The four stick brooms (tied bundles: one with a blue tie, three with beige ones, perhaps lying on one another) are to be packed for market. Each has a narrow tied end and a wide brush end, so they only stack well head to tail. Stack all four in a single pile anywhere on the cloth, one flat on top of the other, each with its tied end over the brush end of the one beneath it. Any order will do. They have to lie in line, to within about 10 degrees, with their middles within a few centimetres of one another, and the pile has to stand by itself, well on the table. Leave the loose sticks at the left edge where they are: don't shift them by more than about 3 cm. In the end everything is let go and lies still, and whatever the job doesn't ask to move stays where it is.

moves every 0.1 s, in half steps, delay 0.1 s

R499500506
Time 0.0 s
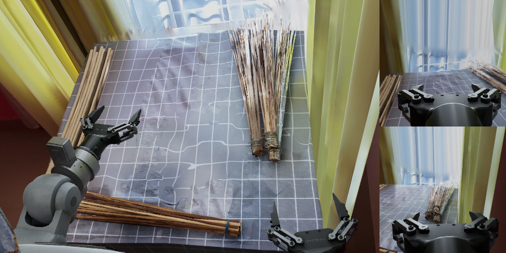C553 R516672330494526596600500506102e520625174 L420677400527526593596499472102e379670243

R498500512
R494498541496502501500e534542528
R491500566494502501500e543572547
R479488600496500501500
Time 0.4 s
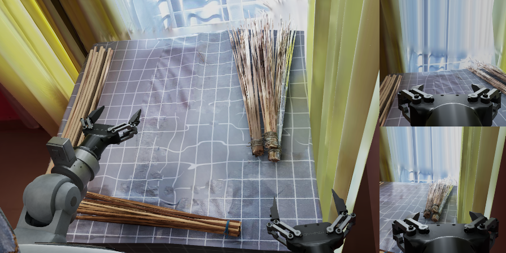C553 R515674337495530595600500505102e522634180 L420677400527526593596499472102e379670243

R482490618494500501500
R483490627496502501500
R485498627494504501500
R483508627492502501477e520600649
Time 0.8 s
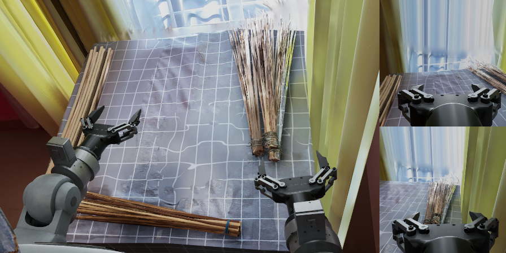C553 R512675360497536593600501503102e525656201 L420677400527526593596499472102e379670243

R486510629494502501477e528580656
R487520629492500499483
R487526629490502499495
R490528631492504501500
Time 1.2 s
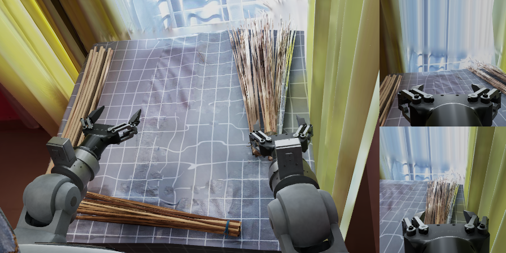C553 R510679385498543590600501501080e527670231 L420677400527526593596499472102e379670243

R487532629492502501500e516518647
R493536628490502499500e543500648
R498534630490502497500
R497532628490502499500
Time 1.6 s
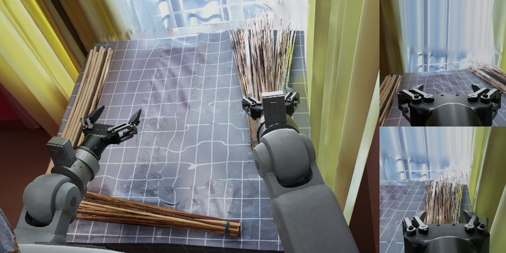C553 R509685411500548588600501499079e529672259 L420677400527526593596499472102e379670243

R493534626488502502500e511470638
R499528609490502499500e519464621
R505522594492502497500
R504520556494502499500
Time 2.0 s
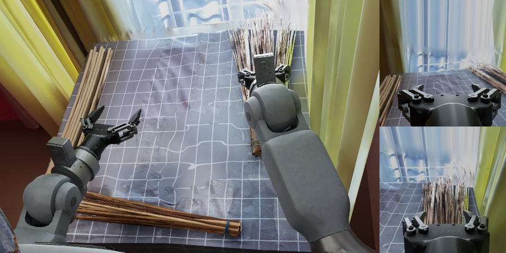C553 R508690433501554584600502498079e530668281 L420677400527526593596499472102e379670243

R496512529
R497508510e524486515
R497502505e526488511
R505498503
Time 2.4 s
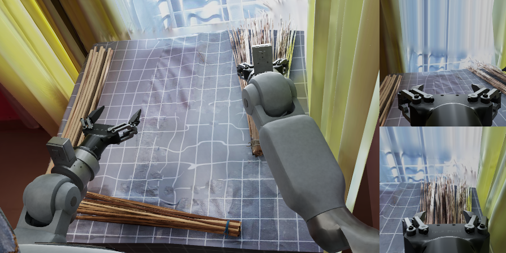C553 R508692437501555584600502498079e530665287 L420677400527526593596499472102e379670243

hold
hold
hold
R501514508
R504526516
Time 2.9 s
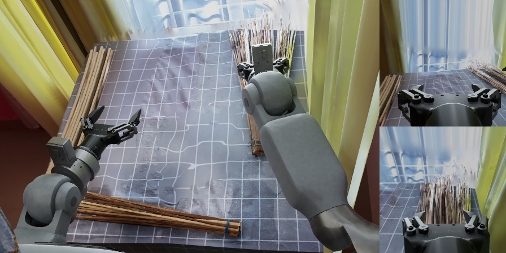C553 R508692437501555584600502498079e532664289 L420677400527526593596499472102e379670243

R506544525e520480526
R505550534e519474536
R512552531
R509550525
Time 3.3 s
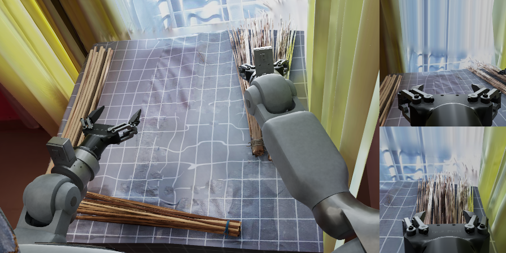C553 R509701443501554584600502497079e534661293 L420677400527526593596499472102e379670243

R502538514
R499526504e514488512
R496512501500500500460e521486509
R502502500500500498460
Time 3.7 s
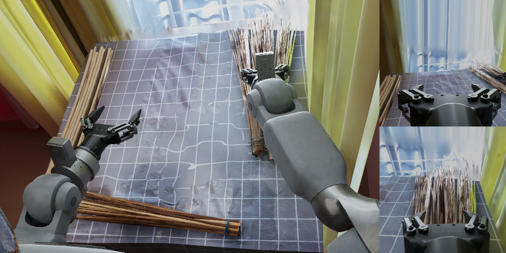C553 R509706445501555584600503497069e534659296 L420677400527526593596499472102e379670243

R502498500500500498460
R502500500500500498460
R500498500500500500460
R500498502500500500460
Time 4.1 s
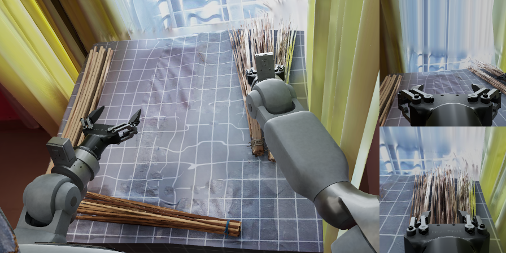C553 R509707445501555584600502497057e536658296 L420677400527526593596499472102e379670243

R500486502
R500472500
R498456502
R496446503e525484507
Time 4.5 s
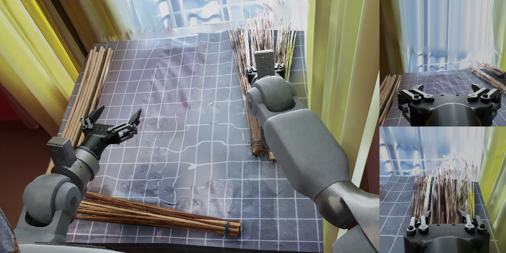C553 R509703444502556583600501497057e537658296 L420677400527526593596499472102e379670243

R473458498e519488507
R450476491502496498490
R403494473502486500490
R377498460502478502490
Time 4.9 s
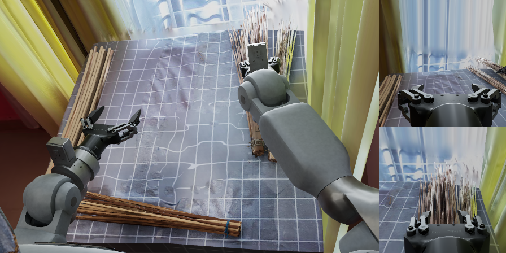C553 R501697443500555584600501500057e539657297 L420677400527526593596499472102e379670243

R366500448500466502490e519498489
R367498442502456502490e538486495
R382494436504452499490
R389494428504452499490
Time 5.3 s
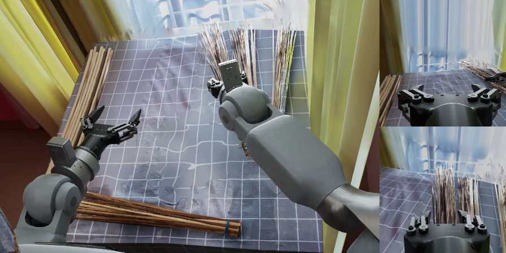C553 R475698431475554580596502528057e543656295 L420677400527526593596499472102e379670243

R392492422504452499490
R395494415502452502490
R400496407502452502490
R406496404504454501490
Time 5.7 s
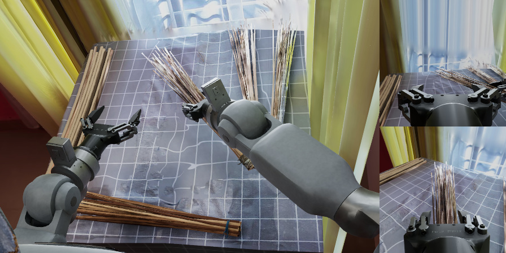C553 R454698413449553568581502559057e550653293 L420677400527526593596499472102e379670243

R413508397502454502490
R419522394502454500490e521484503
R442536415502466500490
R459544437502476500490
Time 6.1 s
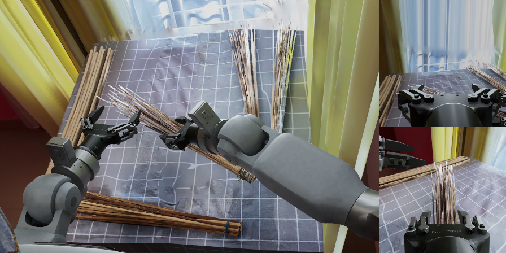C553 R438702393430552550559502581057e554650293 L420677400527526593596499472102e379670243

R481544468500488500490
R494544487
R495526497
R495518497
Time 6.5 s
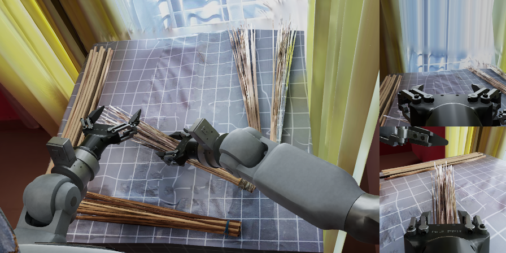C553 R436709390428552547555501583057e553651293 L420677400527526593596499472102e379670243

R495508497
R496506499
R494504497
R494502497
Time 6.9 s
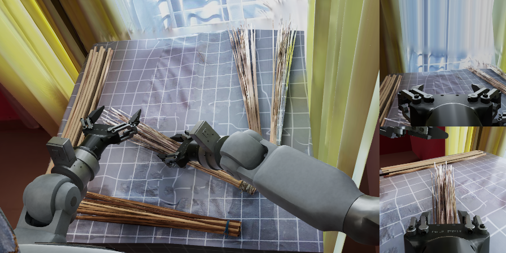C553 R436711390428552547555502583057e553651293 L420677400527526593596499472102e379670243

R494500497
R496500499
R496500499
R496500499
hold
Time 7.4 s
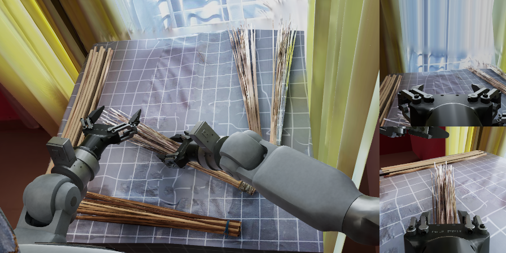C553 R436711389428552546555502583057e552652293 L420677400527526593596499472102e379670243

hold
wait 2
Re489520481
Re475538463
Re465546454
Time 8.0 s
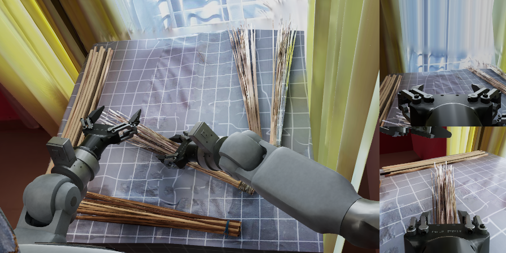C553 R435711389428552546554501584057e550655290 L420677400527526593596499472102e379670243

Re459546453
R504502501e452548448
R508504501e444550445
R510506501e438550444
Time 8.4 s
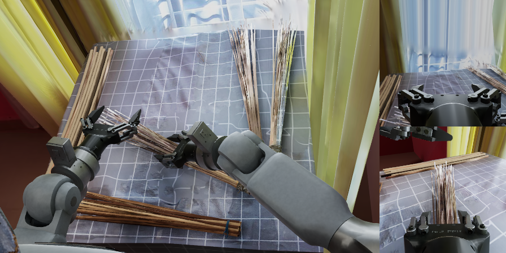C553 R434710389427551546554501584057e543662283 L420677400527526593596499472102e379670243

R510508501e432548445
R510508499e426544446
R512510498e420540446
R512510498e416536449
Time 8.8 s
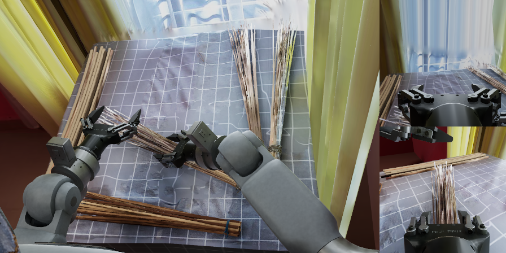C553 R434709389427551546554501584057e534668276 L420677400527526593596499472102e379670243

R512510498
R512512496
R512512496
R503508495
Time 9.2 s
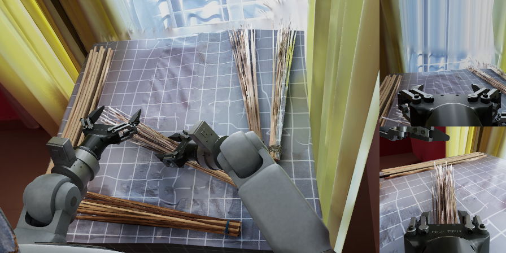C553 R435710389428551546555502584057e527671272 L420677400527526593596499472102e379670243

R502504498
hold
hold
hold
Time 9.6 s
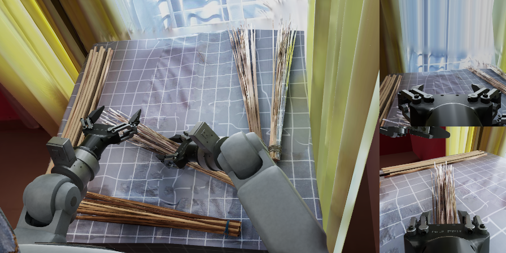C553 R436711389428552546555502584057e526672271 L420677400527526593596499472102e379670243

hold
R500500500500500500523
R500500500500500500523
R500500500500500500520
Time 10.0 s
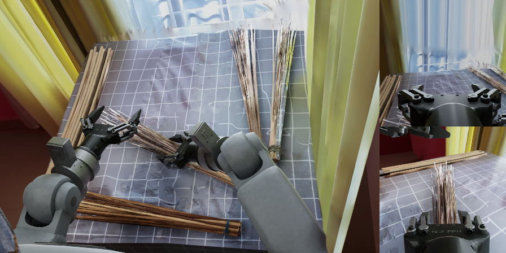C553 R436710389428551546555502584072e525672271 L420677400527526593596499472102e379670243

R502502500500500500506
hold
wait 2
R500488500 L503500504
R500476500 L505500507498498500500
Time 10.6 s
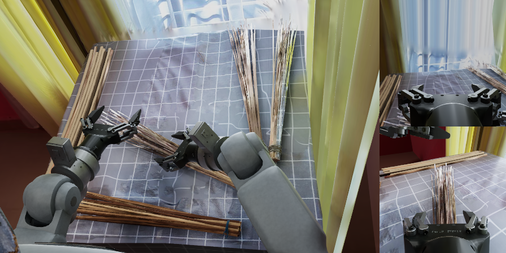C553 R435710389428552546555502584078e526672271 L420677400527526593596499472102e378670245

R504448501 L520502526492496501500e480506545
R508430503e536488513 L534502540488496502500e482510573
R543406504505512503500e551490487 L552498553484494504500
R575402500506522503500 L563502558480492503500
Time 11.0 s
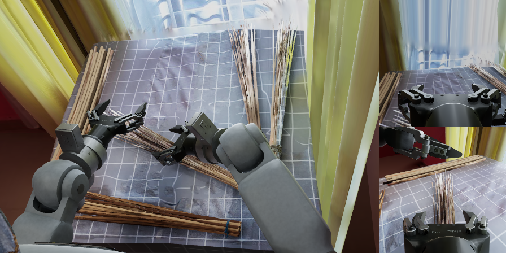C553 R439698389429551549558502582078e529671268 L425678407522535591597498477102e376671258

R617404486509538507500 L574494556482492500500e465492642
R643404480512548511500 L570498553480492501500e404462671
R655424467512550511500e519498360 L571510545477492507467e429452675
R652434461514550510500e509488359 L582506541478492505467
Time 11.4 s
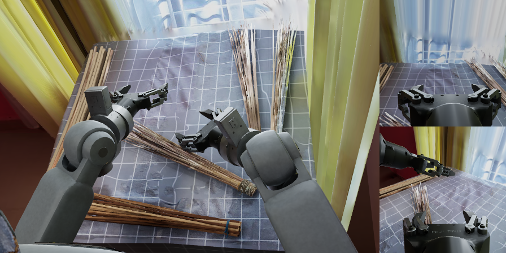C553 R466680387446543572580502560078e533671248 L440677417516548586599494484095e376669284

R646462450513550508500 L587512530480492503475
R639482442513552506500 L586518524480492503492e562474598
R632498433513552506500 L591532516478494501500e575478578
R625500428515552504500e459454366 L591540514480492501500
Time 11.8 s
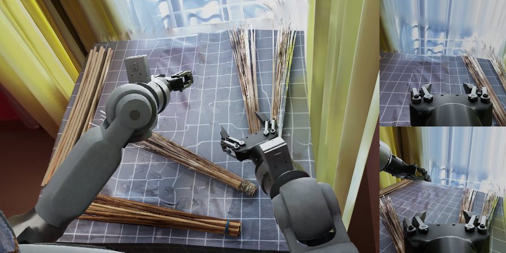C553 R495675376475532591596501526078e529666221 L458679422511560579599493491070e385664306

R609504428510546503500e473450391 L599554502478492501500
R587504431508538503500 L602560496478492499500e593476544
R555502456506526503500 L604560492478490499500e585468545
R527506476502514502500 L599560488478490501500
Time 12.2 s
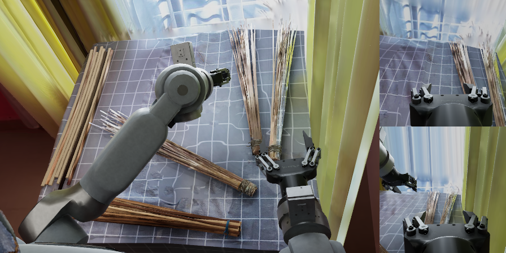C553 R514675364501525597600501499078e524659203 L479689422507571570600491499070e403659316

R509500493e534490495 L594556481482494498500
R504498497e547492504 L574552482484494500500
R494496501 L537536493490496503500e502446560
R496494503 L512520502
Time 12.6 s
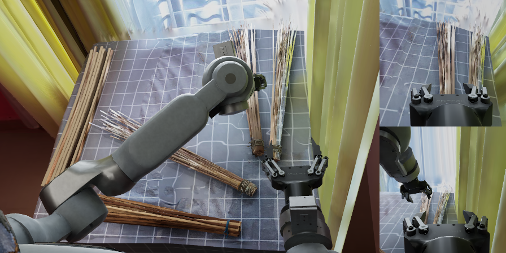C553 R515676363503525597600501496078e526657201 L497697417507579562599489503070e413651324

R498496502 L498516502
Re514498502 L500508500e497494506
Re514498502 Le497494506
hold
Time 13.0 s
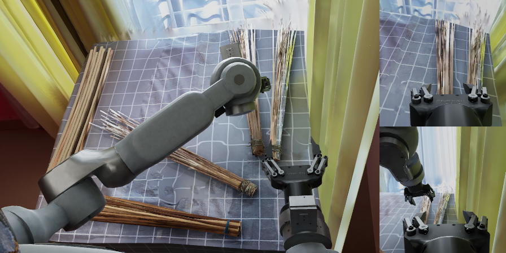C553 R515675363503524597600501496078e527657201 L497699418506579561599490503070e413648327

hold
hold
L499514506
L499526510
L498540516
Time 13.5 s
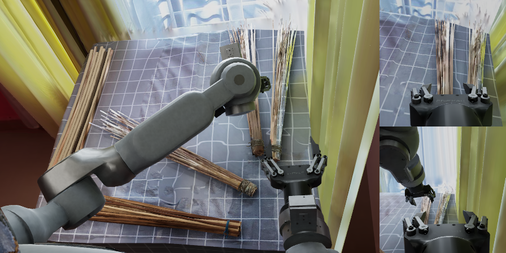C553 R515675363503524597600502496078e528657201 L497702419506579562599490504070e413647328

L503548520e501476522
L501548520e501474524
L493544523
L495536511
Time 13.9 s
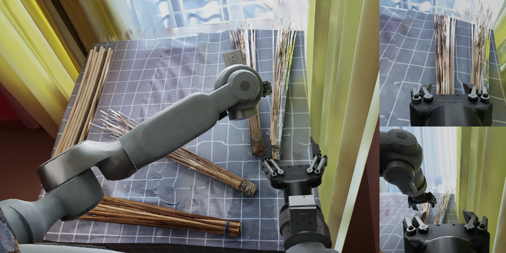C553 R515675363503524597600502496078e528657201 L497711423506578562599490503070e413645331

L498524500
L500508500500502500460
L502502500500502500460
L500500500500500500460
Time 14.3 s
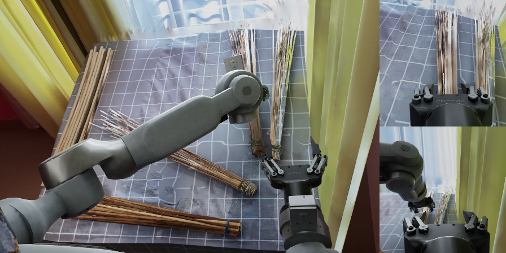C553 R515675363503524597600502496078e528657201 L497714423506579562599490503050e414644331

L502500498500500500460e497490508
L502500498500500500460e497490508
L500500500500500500460
hold
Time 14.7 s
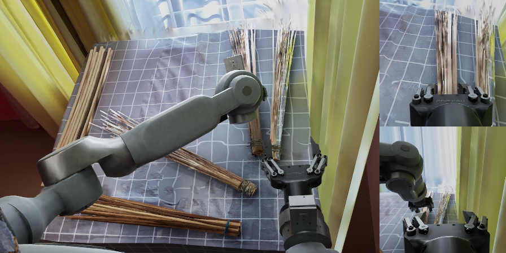C553 R515675363503524597600502496078e528657201 L497714423506579562599490503049e413643332

hold
L500484500
L500468500
L502442502
L504424501
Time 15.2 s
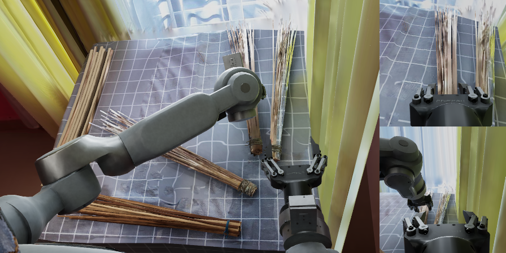C553 R515675363503524597600502496078e528657201 L496709423505579561600491504049e411642333

L483434496e461478522
L462450489502504498490e438484519
L422476478502518502490
L410488462500534500490
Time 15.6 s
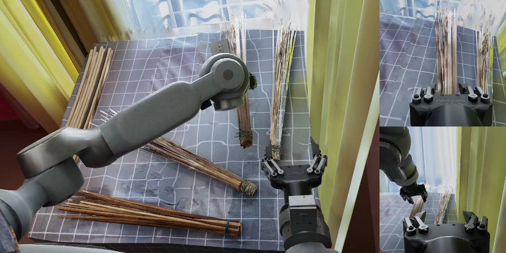C553 R515675363503524597600502496078e528657201 L488699421508579561600491498049e396639335

L399498455500556500490
L407490452502576500490
L405490453502584502490
L407492454502586502490e353376488
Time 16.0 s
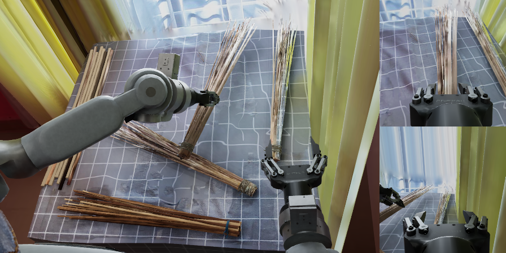C553 R515675363503524597600502496078e528657201 L466700413536579550587492451049e364631332

L411494454500590502490e391364497
L399498453501596504490e421370501
L386504449501602506490e452390507
L373508445501610508490e480410515
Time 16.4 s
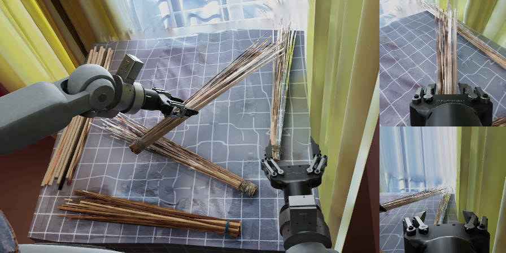C553 R515675363503524597600502496078e528657201 L455698406558577528551493414049e348613332

L369510441501618508490e510436527
L365510442499620510490e538460541
L372516447501616510490e566480552
L388516461503604510490e584496555
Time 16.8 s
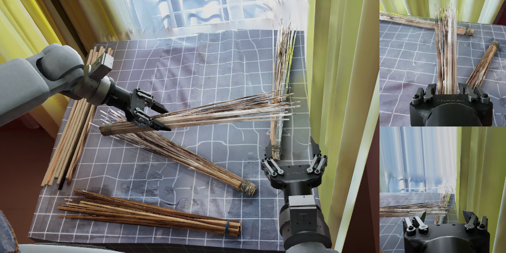C553 R515675363503524597600502496078e528657201 L437699395561577483479495402049e352606337

L424524488503568506490
L464526501502540502490
L480530501500518502490
L490526503
